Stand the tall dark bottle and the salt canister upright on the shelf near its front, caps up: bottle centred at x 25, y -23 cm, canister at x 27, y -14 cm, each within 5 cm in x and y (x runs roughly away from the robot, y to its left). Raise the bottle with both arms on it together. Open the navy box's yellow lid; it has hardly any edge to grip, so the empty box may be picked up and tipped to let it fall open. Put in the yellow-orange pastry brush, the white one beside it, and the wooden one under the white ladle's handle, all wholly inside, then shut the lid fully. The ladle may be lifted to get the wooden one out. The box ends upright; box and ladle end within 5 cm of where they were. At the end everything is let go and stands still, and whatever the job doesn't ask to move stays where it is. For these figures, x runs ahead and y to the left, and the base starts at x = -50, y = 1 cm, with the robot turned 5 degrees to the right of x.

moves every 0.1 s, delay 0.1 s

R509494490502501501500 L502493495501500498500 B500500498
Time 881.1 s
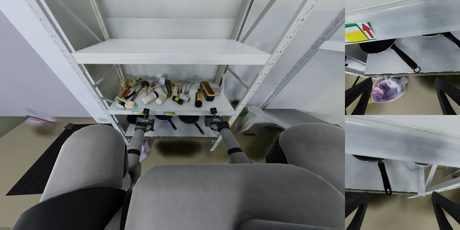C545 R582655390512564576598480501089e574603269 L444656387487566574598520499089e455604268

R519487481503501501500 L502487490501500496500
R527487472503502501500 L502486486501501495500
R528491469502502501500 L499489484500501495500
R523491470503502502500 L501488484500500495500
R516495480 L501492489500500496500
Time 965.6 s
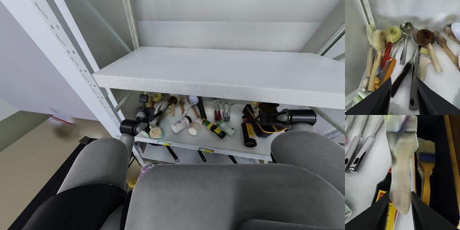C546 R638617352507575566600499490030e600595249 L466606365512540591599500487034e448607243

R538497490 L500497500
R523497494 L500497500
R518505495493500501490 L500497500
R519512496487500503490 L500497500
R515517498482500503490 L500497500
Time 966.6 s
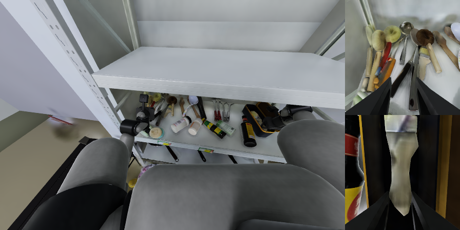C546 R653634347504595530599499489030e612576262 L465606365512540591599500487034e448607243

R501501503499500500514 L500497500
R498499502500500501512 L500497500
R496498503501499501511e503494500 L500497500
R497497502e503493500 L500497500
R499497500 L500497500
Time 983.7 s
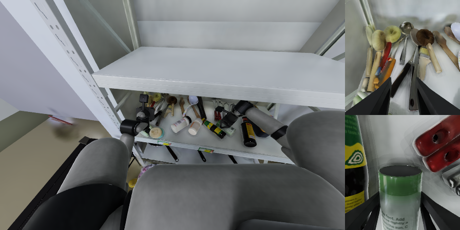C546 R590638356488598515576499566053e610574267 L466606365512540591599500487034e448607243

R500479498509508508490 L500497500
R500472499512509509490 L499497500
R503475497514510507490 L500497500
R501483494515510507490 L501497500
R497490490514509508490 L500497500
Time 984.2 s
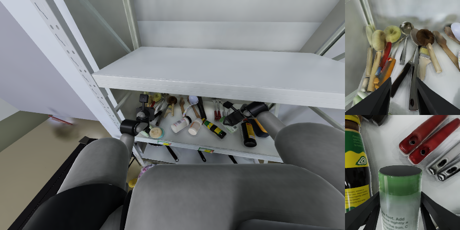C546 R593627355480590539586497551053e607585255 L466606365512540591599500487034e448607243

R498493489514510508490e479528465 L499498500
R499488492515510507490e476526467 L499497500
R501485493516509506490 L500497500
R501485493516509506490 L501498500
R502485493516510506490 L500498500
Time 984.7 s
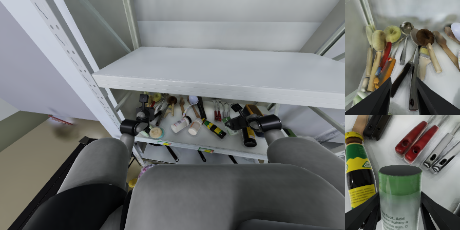C546 R594624351479575563594497534053e594600239 L466606365512540591599499487034e448607243

R501486493517510506490 L500497500
R501486493518510505490 L500497500
R502488491517510504490 L500497500
R502489490517510503490e476501469 L500497500
R504490490518510501490 L500497500
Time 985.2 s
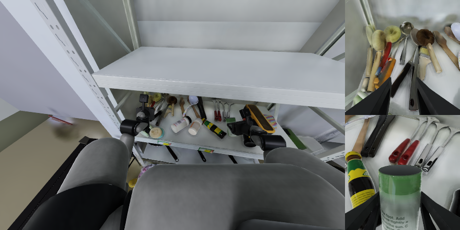C546 R595621346487552585599499515053e576608225 L466606365512540591599500487034e448607243

R504492489517510499490 L500497500
R502494489517510499490 L500497500
R501494489517510500490 L500497500
R502496489517510500490 L500498500
R505497489517511499490 L500497500
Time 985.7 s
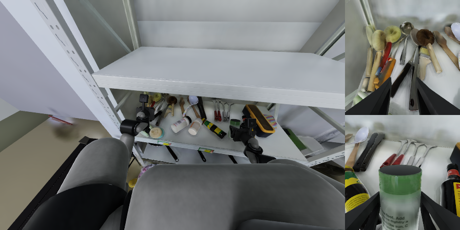C546 R598620340505525597600495496053e564608213 L465606365512540591599500487034e448607243

R503497489517510499490 L500497500
R504496488516510499490 L500497500
R503494493510507499490 L500497500
R502493495510506499490 L500498500
R502490495512506498490e495498501 L500498500
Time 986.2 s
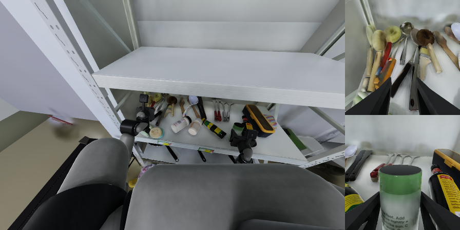C546 R600622336519503598598496481053e554608209 L465606365512540591599500487034e448607243

R501493494511506499490e495498502 L500497500
R502494494510506499490 L500497500
R502492495512506499490 L500497500
R502493494511506499490 L500497500
R502491497509505499490 L500497500
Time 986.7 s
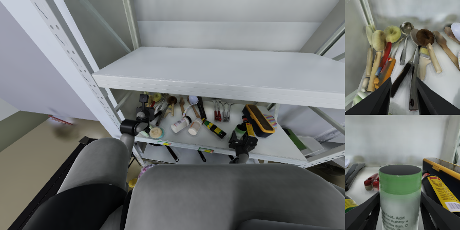C546 R601624331530488595595499470053e551608210 L466606365512540591599500487034e448607243

R500488502506502499490 L500498500
R500487504504500499490 L500497500
R500487504 L500497500
R500488503 L500497500
R500489503 L500497500
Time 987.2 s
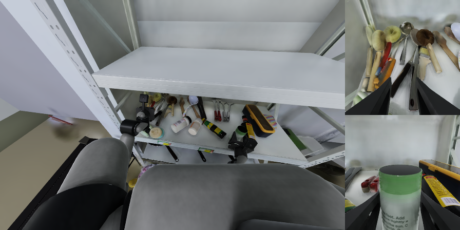C546 R601623331532484593595500468053e549609212 L466606365512540591599500487034e448607243

R500491503 L500497500
R500493502 L500497500
R500495501 L500498500
R500496500 L500498500
R500496500 L500497500
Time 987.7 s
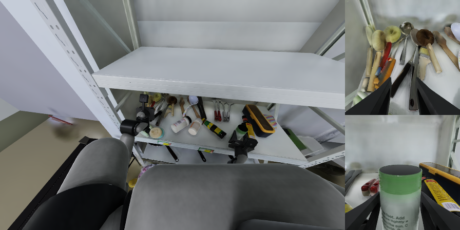C546 R601621332532482593595500468053e550609212 L465606365512540591599500487034e448607243

R500496500 L500497500
R500496500 L500497500
R500496500 L499497500
R500497500 L500497500
R500496500 L501498500
R500496500 L500497500
R500496500 L500497500
R500497500 L500497500
R500498500 L500497500
R500498500 L500497500
R500498500 L499497500
R500498500 L500497500
R500497500 L500498500
R500498500 L500498500
R500498500 L500497500
R500500500 L500497500
R500501500 L500497500
R500505500 L500498500
R500506500 L500498500
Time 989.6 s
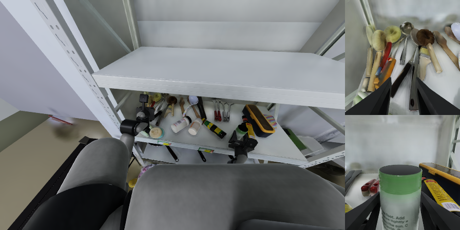C546 R601622331532482593595500468053e550609213 L466606365512540591599500487034e448607243

R499508500 L500497500
R499507501 L500497500
R499503501 L500497500
R499502501 L500497500
R499502500499500500521 L500497500
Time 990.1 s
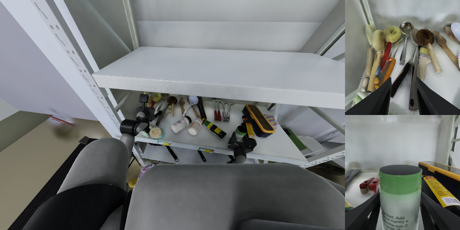C546 R602624331532481593595500467053e550609214 L466606365512540591599500487034e448607243

R498501500499500500521 L500497500
R498501500499500500520 L500497500
R498503500498500501505 L500497500
R499502499 L500497500
L500497500
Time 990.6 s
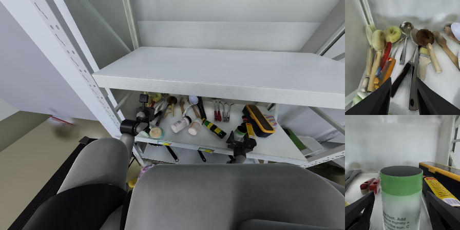C546 R601624332532481593595501468073e550609213 L466606365512540591599500487034e448607243

L500498500
R498495495 L500497500
R497490490 L500497500
R495481483 L500497500
R494477480 L500497500
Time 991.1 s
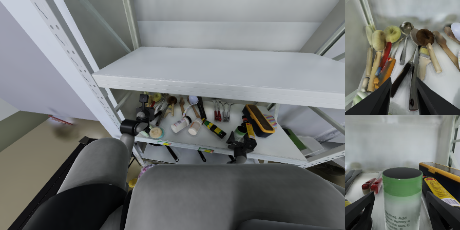C546 R600621329531481593595500468073e552607210 L466606365512540591599499487034e448606242

R494472480 L500498500
R495471481e593453468 L500498500
R498479488e596459476 L500497499
R495486495499497499500e577470487 L502495499
R496496499498497499500e534487497 L501495501e499496500
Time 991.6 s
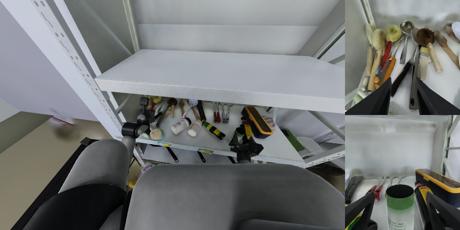C546 R595616324533481592594500467073e560603202 L462610367513540591599499486034e445608244

Re505499499 Le499501501
Re499503499 L500503500e499503500
Re499503499 Le500503500
R501498499e499503499 Le500503501
R501499499e499503499 Le500503501
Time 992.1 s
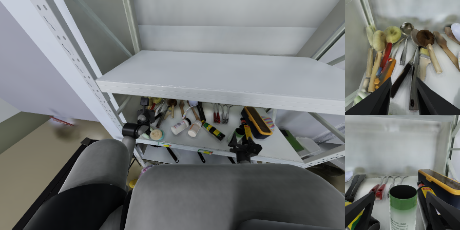C546 R594617322531481593595500468073e568600199 L462611364512540591599500487034e445607240

Re499503499 Le500503501
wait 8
L500498500
hold
hold
hold
hold
hold
hold
hold
Re507497500 B501499494
Re507497500 B501498489
R499498500 B502497484
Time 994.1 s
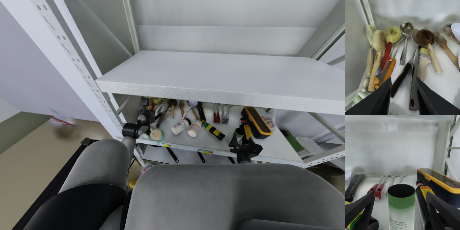C546 R595618321532482593595500467073e569600199 L462611364512540591599500487034e445607240

R499498500 B502496482
B502495481
B502495481
R500498500 B502495481
B503495481
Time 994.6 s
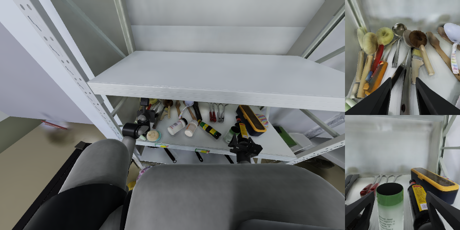C546 R601618323533482593594500466073e575600201 L470611368514540591599500485034e450608244

B503495482
B503495482
B502496481
B502496481
B502496481
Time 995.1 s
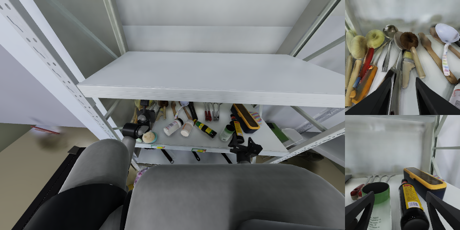C546 R599618324531482593595500468073e575600202 L466612366512540591599500487034e450608242

B503495481
B503495482
B503495482
B503495482
B502495481
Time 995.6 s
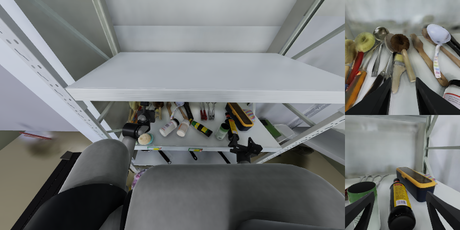C545 R598615327532482593594500467073e573597205 L466608371513540591599500486034e448605246

B502495481
B502495481
B503496481
B503496482
B503496482
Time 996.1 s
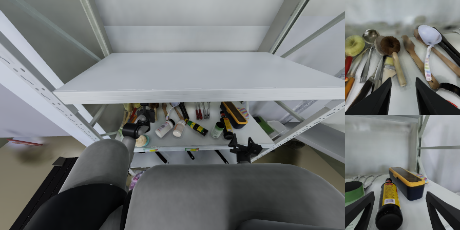C546 R598620325532482593594500467073e573602203 L466613368513540591599500486034e448610244

B502495481
B502495481
B502495481
B503495481
B503496482
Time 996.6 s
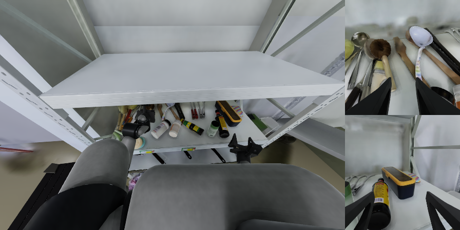C546 R596614319533482592594500466073e570596197 L465607364514540591599500485034e445604240

B503496482
B503496482
B502495482
B502495481
B502495481
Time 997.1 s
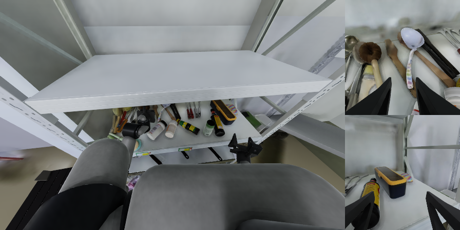C545 R601617324533482593594500467073e575599202 L469611368513540591599500486034e450607244

B503496481
B503496481
B503496482
B503496482
B502495482
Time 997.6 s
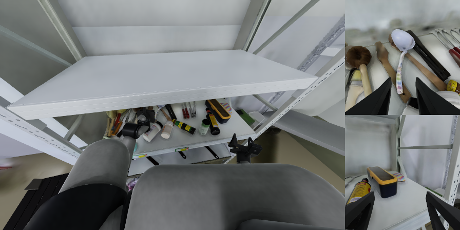C546 R599617323533482593594500467073e573600201 L467611367513540591599500486034e448607243

B502495482
B502495481
B502496481
B503496481
B503496481
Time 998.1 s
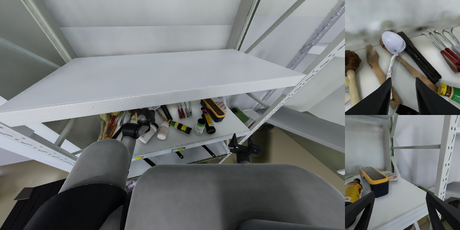C546 R601617323532482593594500467073e576599201 L469611366513540591599500486034e451607242

B503496482
B503496482
B502496482
B502495481
B502495481
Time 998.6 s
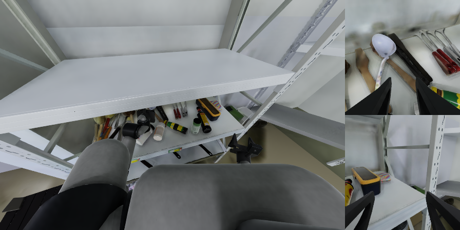C546 R601617323532482593594500467073e576599201 L469611366513540591599500486034e451607242

B502495481
B502496481
B502496482
B502496482
B502496482
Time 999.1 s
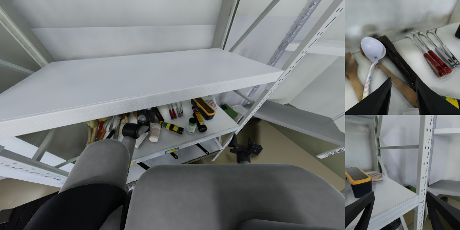C545 R599616325532482593595500467073e574598203 L467610368512540591599500487034e449606244

B502495481
B502495481
B502495481
B502496481
B502496481
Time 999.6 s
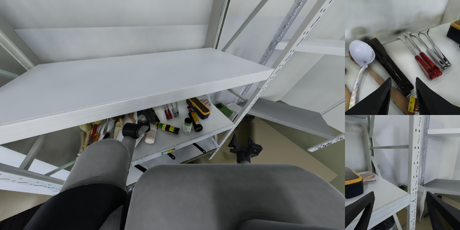C546 R599621321532482593595500468073e575603199 L467615364512540591599500487034e449611239

B502496482
B502495482
B502495482
B502495481
B502496481
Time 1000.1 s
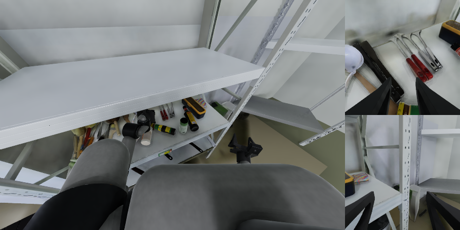C546 R599616324532482593595500468073e575598202 L467610367512540591599500487034e450606242

B502496481
B501496482
B501495482
B501495482
B501495481
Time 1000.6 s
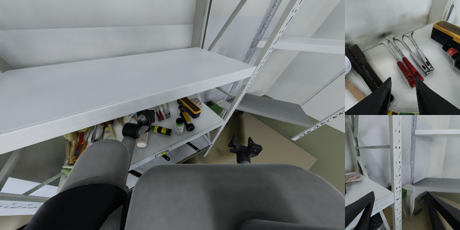C545 R597614324533482593594500467073e572597202 L466608368513540591599500486034e447604244

B501495481
B501495481
B501495481
B501495482
B501495482
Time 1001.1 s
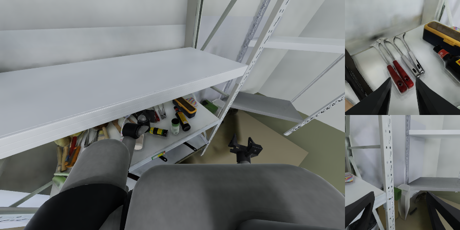C546 R599619321533482593594500466073e573601199 L467613366514540591599500485034e448609242

B501495482
B500495481
B500495481
B500495481
B501495481
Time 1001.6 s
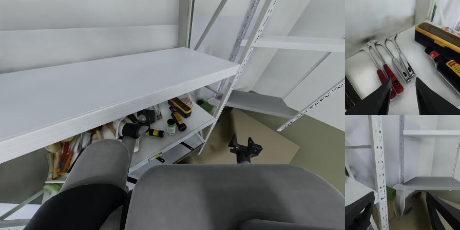C546 R601618325533482593594500466073e575600203 L469612369514540591599500485034e450608245

B501494481
B501494482
B501494482
B501495482
B501495482
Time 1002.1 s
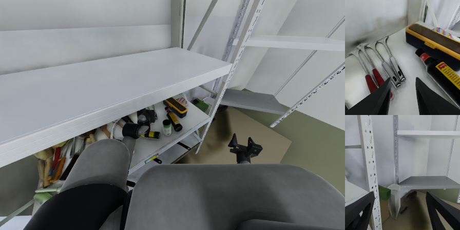C545 R597618324533482593594500467073e572600202 L466612368513540591599500486034e447608244

B500496487
B500497493
hold
hold
hold
